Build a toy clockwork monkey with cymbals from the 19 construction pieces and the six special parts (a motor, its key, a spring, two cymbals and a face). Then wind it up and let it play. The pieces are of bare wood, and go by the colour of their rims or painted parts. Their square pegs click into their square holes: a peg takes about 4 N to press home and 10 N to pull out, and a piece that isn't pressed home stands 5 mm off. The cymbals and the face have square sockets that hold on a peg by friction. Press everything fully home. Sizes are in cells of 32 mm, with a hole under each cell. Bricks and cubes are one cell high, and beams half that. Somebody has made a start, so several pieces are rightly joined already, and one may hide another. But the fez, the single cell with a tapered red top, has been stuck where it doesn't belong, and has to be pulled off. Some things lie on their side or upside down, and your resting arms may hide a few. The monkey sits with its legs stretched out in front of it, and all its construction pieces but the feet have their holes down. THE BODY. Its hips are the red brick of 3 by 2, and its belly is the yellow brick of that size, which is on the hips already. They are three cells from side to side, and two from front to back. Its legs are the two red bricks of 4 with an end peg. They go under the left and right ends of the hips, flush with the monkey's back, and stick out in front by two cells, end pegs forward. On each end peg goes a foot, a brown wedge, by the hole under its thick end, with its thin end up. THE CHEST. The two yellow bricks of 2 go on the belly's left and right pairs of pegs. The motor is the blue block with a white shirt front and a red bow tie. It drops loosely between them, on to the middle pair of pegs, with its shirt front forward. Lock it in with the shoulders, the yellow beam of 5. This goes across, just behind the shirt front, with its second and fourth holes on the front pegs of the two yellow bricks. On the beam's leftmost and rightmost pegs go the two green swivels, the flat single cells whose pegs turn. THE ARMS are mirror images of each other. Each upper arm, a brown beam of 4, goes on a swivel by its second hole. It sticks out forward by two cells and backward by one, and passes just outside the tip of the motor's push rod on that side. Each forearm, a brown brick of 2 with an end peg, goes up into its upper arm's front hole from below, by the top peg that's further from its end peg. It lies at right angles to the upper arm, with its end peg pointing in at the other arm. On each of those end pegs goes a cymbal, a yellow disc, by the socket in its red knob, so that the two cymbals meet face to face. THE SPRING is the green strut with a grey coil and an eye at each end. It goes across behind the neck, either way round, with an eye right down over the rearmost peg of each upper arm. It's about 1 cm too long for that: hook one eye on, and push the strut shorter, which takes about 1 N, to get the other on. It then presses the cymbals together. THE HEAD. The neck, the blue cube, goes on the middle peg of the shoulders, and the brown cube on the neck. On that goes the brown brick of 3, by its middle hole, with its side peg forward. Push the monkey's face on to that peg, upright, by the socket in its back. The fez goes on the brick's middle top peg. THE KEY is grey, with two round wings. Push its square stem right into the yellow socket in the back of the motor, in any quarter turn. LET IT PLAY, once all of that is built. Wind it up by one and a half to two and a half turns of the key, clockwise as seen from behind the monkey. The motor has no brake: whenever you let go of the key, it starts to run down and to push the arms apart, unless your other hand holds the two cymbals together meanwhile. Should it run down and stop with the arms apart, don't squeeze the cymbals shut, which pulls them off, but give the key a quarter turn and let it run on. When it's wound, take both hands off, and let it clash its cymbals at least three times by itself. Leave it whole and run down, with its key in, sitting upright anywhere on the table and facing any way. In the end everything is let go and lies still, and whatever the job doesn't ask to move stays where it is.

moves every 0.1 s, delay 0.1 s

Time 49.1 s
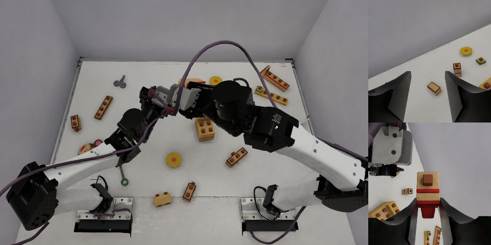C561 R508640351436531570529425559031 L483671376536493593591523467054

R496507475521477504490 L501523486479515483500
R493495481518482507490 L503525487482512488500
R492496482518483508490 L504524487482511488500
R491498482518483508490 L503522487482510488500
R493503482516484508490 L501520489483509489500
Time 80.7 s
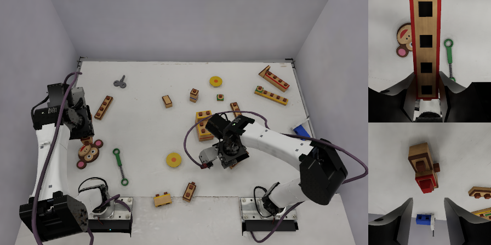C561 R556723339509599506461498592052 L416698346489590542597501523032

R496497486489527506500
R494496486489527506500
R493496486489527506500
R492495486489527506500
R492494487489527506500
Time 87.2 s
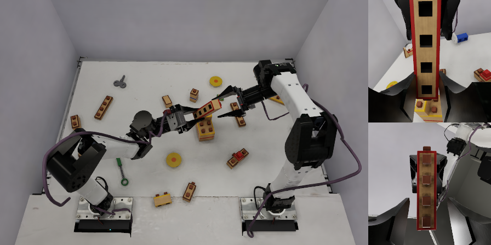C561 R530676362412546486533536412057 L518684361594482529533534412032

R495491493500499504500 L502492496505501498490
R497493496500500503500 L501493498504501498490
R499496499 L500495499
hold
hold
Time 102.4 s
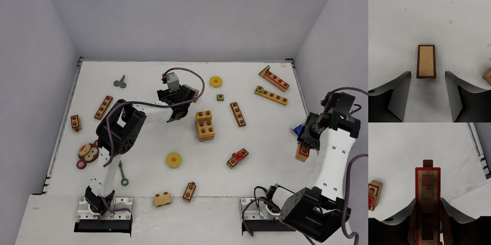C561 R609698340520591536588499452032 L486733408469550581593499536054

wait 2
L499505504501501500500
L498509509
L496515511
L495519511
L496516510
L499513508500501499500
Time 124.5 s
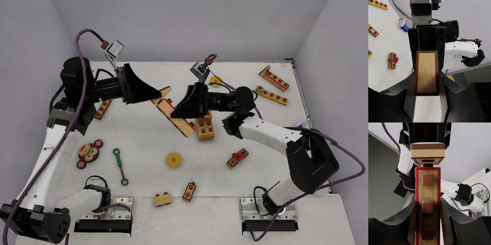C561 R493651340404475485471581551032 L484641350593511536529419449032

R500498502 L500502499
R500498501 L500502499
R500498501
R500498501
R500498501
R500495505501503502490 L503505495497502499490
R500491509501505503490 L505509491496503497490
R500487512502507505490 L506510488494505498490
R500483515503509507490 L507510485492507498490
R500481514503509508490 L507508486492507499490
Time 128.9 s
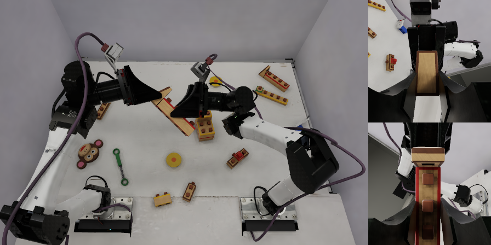C561 R493651341404475487472581551032 L484642350593508537527418450032

R500482515501509507490 L507513483490510501490
R500482515501509507490 L507513483490510501490
R500485512501507505490 L506511487492508501490
R499488509500505504490 L504509489493507501490
R499490506500504503490 L503507492494505500490
R499492504500503502490 L503506494496504500490
R499492504500503502490 L503506494495504500490
R500495502500501501490 L502505496496503500490
R500497500500500500490 L501503498497502500490
R500499498500498500490 L500501500499501500490
R500499498
R500499498
R500499498
R500499498
R500499498
R500499498
R500499498
R500499498
hold
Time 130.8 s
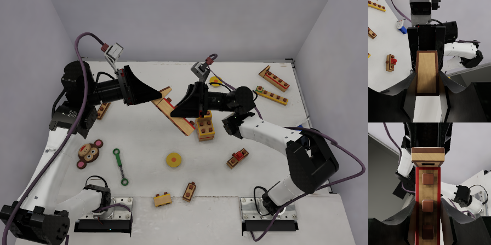C561 R493651341404475487471581551032 L484642350593508537527418449032

R500499498
R500499498
R500500498
hold
R500500498 L500502499
R500500498 L501502499498501500515
R501500498 L501502499498501500515
R501500498 L501502499498501500514
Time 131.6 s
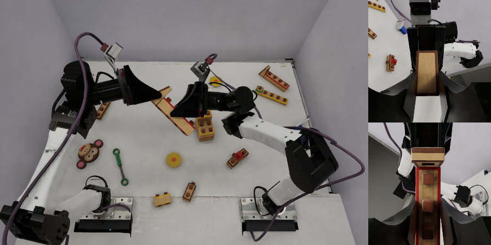C561 R493648342405472488470580552032 L485643349594508533525417450045

R500509496499498497490 L499498506
R500513494499497496490 L497498510502495501500
R500513494499497496490 L497497511502494501500
R500512494498497496490 L498497510502495501500
R500512494498497496490 L491496506502495501500
R500512494499497496490 L483496503502496501500
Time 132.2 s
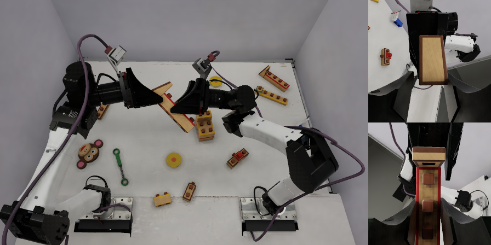C561 R493648342405472488470580553032 L485643347595509531524416451046

R500511494499497496490 L473493498503497500500
R500508494500497497490 L465489492504497500500
R501504494501497498490 L465487487505499500500
R501501495 L469486483505501500500
R501500497 L482478488505501501500
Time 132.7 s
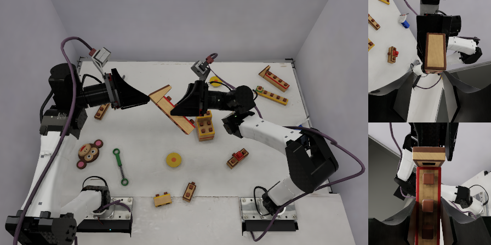C561 R493650341404474486471581551032 L472645349591512539530415457046

L494469490507502502500
R499503502 L500469500508498507500
R498503503 L499477509507492510500
R498503503 L496493517504487514500
R498503503 L492505520503484517500
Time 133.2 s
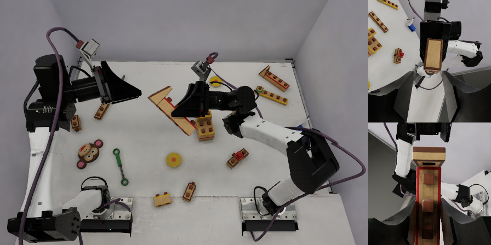C561 R493650340404474485470580552032 L470638350587518545539419457046

R499503503 L488512520503484519500
R499502503 L486515519504484521500
R499501502 L483517516504485522500
R499501502 L481517514505486523500
L478517513506488524500
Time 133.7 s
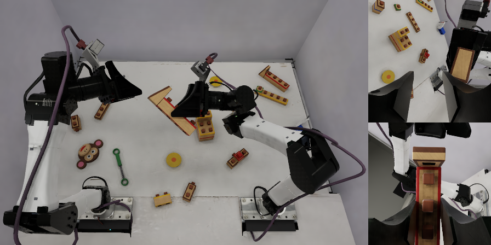C561 R493650341404475486471581551032 L466647356573539557563429469046

L477517512506489524500
R493503509502503500490 L477517510509491525500
R486506516504504498490 L477517509511492525500
R477512526507507496490 L478514508513494523500
R469516534509508495490 L479514506512495521500
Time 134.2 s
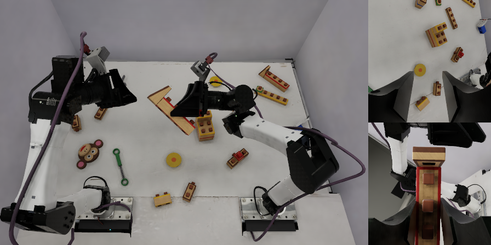C561 R492651342404476487473580553032 L459659358551558563584452476046

R467520535509508494490 L481508506513496518500
R466525534510508493490 L483505507513497517500
R467527533511508491490 L483503507513497516500
R467527532512507491490 L484501509513497516500
R467529531513506490490 L484499510514498515500
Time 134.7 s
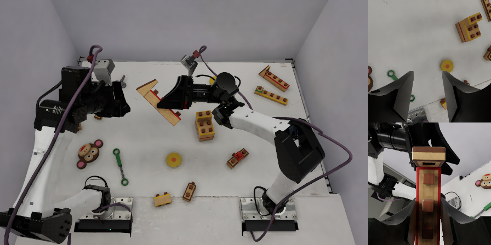C561 R480659355401487495486575564032 L451670356532568566595477478046

R468533530514505489490 L485497511514498514500
R469536528514505488490 L485495512514498513500
R471538525515504487490 L488491513514498511500
R473539523516502487490 L491489513514499509500
R476536520515501488490 L493487513513499507500
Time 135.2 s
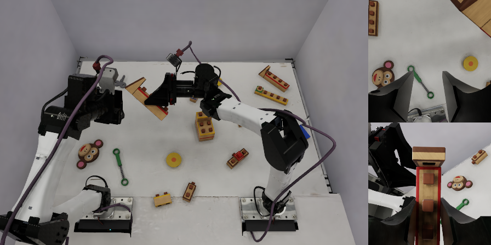C561 R470670365400500500500567574032 L446676355520571568597494478046

R477539519516499487490 L497484513513499503500
R478541517516498486490 L500482513512499500500
R480535513515497488490 L503482513512499498500
R482538510515495487490 L504481512511500497500
R483540509516494486490 L504481512511500497500
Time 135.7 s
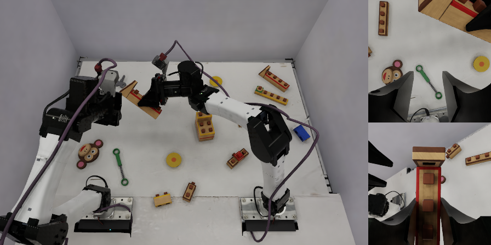C561 R463684372401517503512553584032 L443677355515571569598501478046

R485532507514494489490 L505481512511500497500
R486537505515493488490 L505482512510500497500
R488541504515491486490 L504486510508500497500
R489531503513492490490 L502490508505500498500
R490534501513490489490 L501494505503499499500
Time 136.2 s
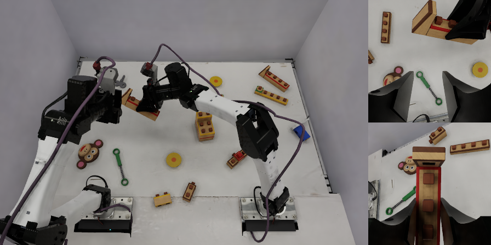C561 R458700376406535503515535592032 L444673358516565575597502478046

R492538499514489487490 L501497503
R491540500516486486490
R491544498516484484490
R495547494515482484490
R498547492514481483490
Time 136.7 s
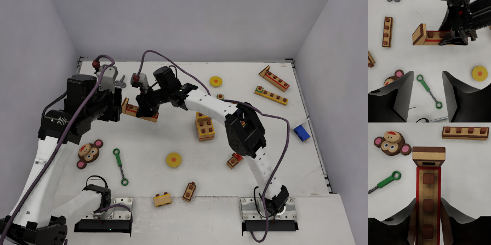C561 R456712378413550499510518598032 L444672358516563576597502478046

R502545489513480484490
R503541489512480485490
R502530489508484490490
R501525490506486492490
R501521491504488495490
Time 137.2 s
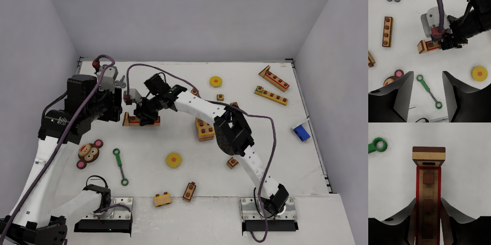C561 R458728376427568492492503600032 L444672358516563576598502478046

R498519492504489496490
R497514492502492498490
R495513492501494500490
R493511493499495501490
R493511494499496502490
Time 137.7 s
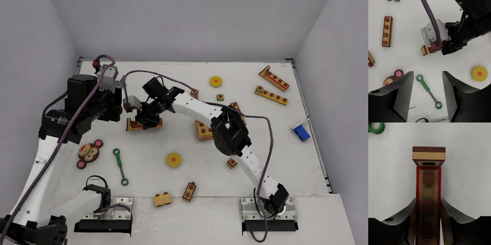C561 R460732375431572491486499599032 L445672359516563576598502478046

R493514494498496502490
R493516494498497502490
R493517493498497502490
R493517493497497502490
R494515493497497502490
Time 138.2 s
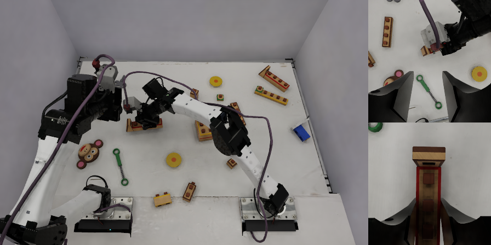C561 R459735375431572491485498599032 L445672359516563576598502478046

R494512492497497502490
R493510492497497503490
R494509493497497503490
R494509492497497502490
R494507492497497502490
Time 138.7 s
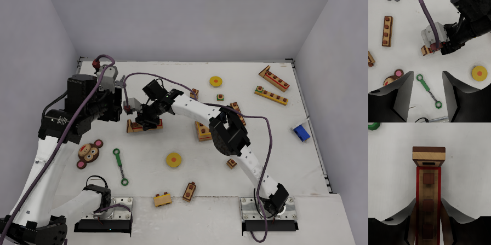C561 R459736376431572491485498599032 L444672358516564575598502478046

R495505492497497502490
R496502493498498502490
R497499496
R499497499
R499496501
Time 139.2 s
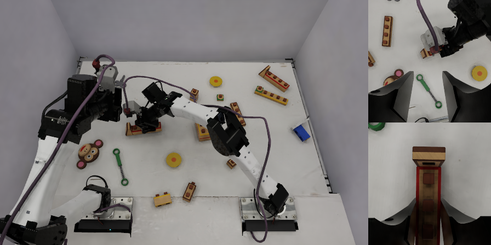C561 R458739373430571488483500598032 L444672358516564575598502478046

R500496501
R500496502
R500496502
R501496501
R501496501
R500496501
R500497501
R501497501
R501501502499500502490
R502504503499500503490
R502505503498500504490
R501506501498500504490
R500503503499500504490
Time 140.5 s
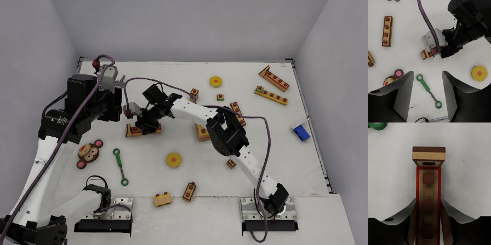C561 R458741372429569486481501598032 L444672358516564575598502478046

R500502504499500503490
R502504505
R502506504
R503506504
R503506504
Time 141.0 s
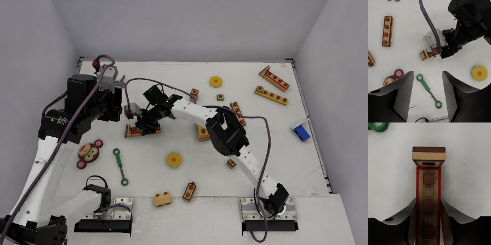C561 R457741372427567486481500598032 L444672358516564575598502478046

R504507504499501500514
R504506504499501500514
R504506503499501500514
R505507503
R506507502
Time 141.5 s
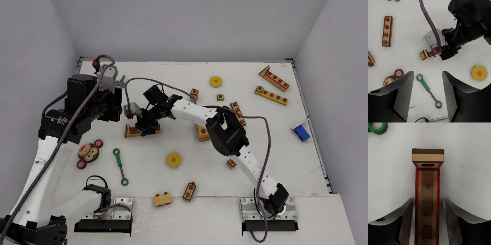C561 R457741373427566486481500598045 L444672358516564575598502478046

R505505502
R503504501
R501503500
R500503499
R499502498
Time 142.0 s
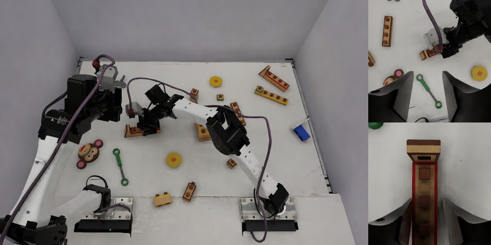C561 R458742374427567486482500598045 L444672358516564575598502478046

R500502498
R500502499
R500502499
R499502498
R500502499
R500502499
R500502499
R500502499
R500502499
R500502499
R504492500
R508483501
R514468501
R519453503
R525437513501504500500
R528424523502508500500
R519430522504507502500
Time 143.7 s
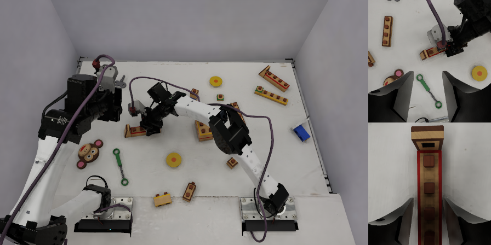C561 R464737374430570484485507599045 L444672358516564575598502478046

R519438529504510501500
R524452530503514498500
R525461530502515496500
R531466537502519495484
R534466541503521495484
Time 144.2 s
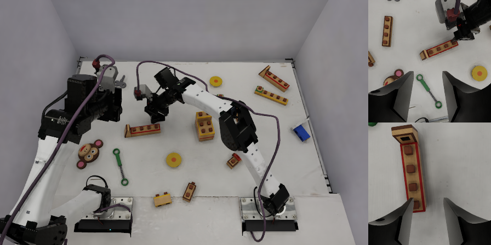C561 R470727382429570492496507600043 L444672358516564575598502478046

R531469536503519496488
R534472537503520496500
R535472537503521496500
R530470534504519496500
R533469537504520496500
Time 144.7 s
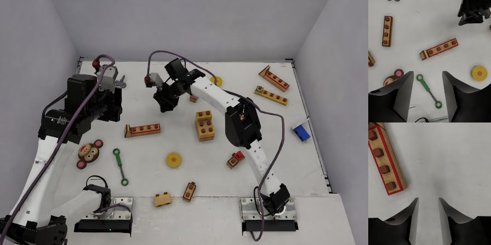C561 R482725395435576506520510597030 L444672358516564575598502478046

R535470538505521496500
R532476533504519497500
R538481532503521496500
R540481533503522496500
R535480530503520496500
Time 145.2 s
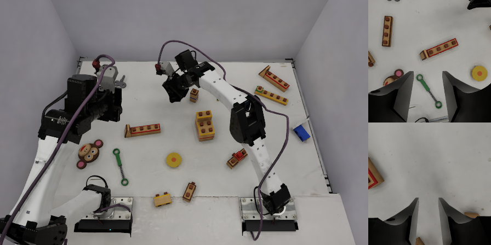C561 R492723405441578519541509591030 L444672358516564575598502478046

R538479531503521496500
R541479532504522496500
R536480529504519497500
R541482530504521496500
R543481530504522496500
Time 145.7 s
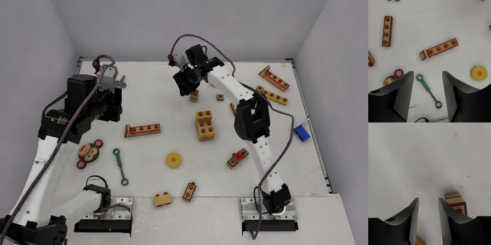C561 R503723413448581529558508581030 L444672358516564575598502478046

R538481527504520496500
R541481528504521497500
R544481529505522497500
R540483525505520497500
R543484526505521496500
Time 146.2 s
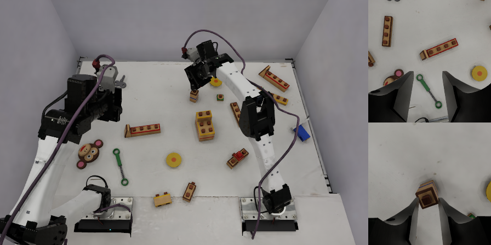C561 R517723422460583539576507564030 L444672358516564575598502478046

R546484526505522496500
R540483523505520496500
R544483524506521496500
R548484525506523496500
R543484523506520497500
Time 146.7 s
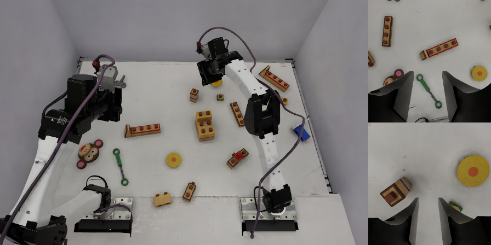C561 R530723427471584546588505546030 L444672358516564575598502478046

R547484523506522497500
R549484523506523497500
R543484520507520496500
R546484520507522496500
R549485520507523496500
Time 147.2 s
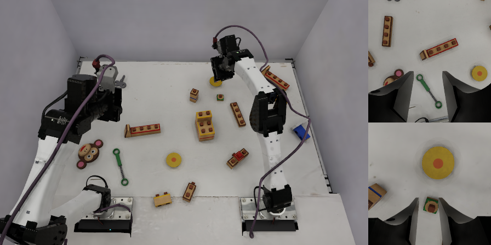C561 R543723432482584551596503528030 L444672358516564575598502478046

R544485517506520496500
R550486516506522496500
R553486516507523496500
R547486514507521496500
R550487513507522495500
